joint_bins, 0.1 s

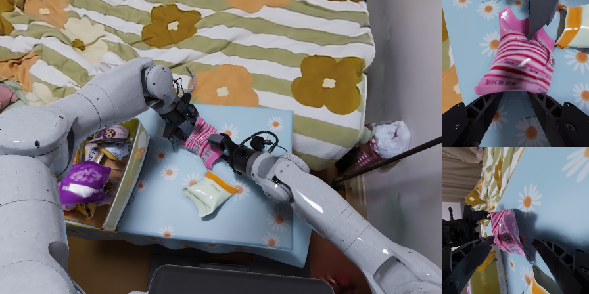R joints -76 -60 36 -92 118 8 -22, 395 55 45, 45 67 -58, -32 -49 -81, 77. L joints 21 -59 14 -54 -19 -4 -57, 458 142 15, -10 -33 -94, -95 31 -1, 46. Camera 91 15 881, 35 3 -94, 9 -100 0

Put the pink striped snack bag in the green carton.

128 128 128 128 128 128 128 254 128 128 128 127 128 129 128 145
